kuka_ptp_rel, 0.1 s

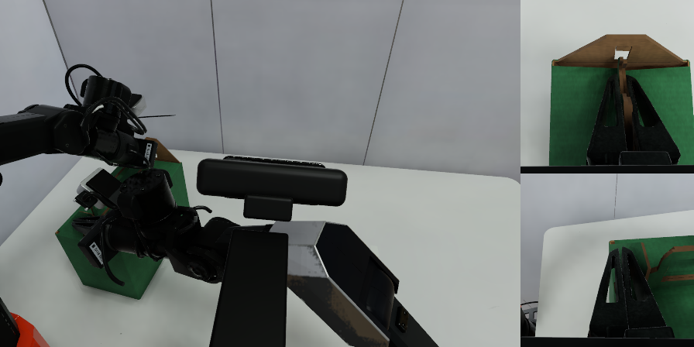R joints 74 136 -112 -14 4 -2, 182 291 183, 21 96 -20, 98 -21 0, 0. L joints -10 91 -74 23 1 -2, 381 271 172, 71 -8 -70, -11 -99 0, 5. Camera -154 -37 593, 77 10 -63, 13 -99 0

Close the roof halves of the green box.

R: PTP_REL {A1 0.07, A2 -1.49, A3 2.93, A4 -1.39, A5 -0.06, A6 0.06}
R: GRIP(0.1)
L: GRIP(0.0)
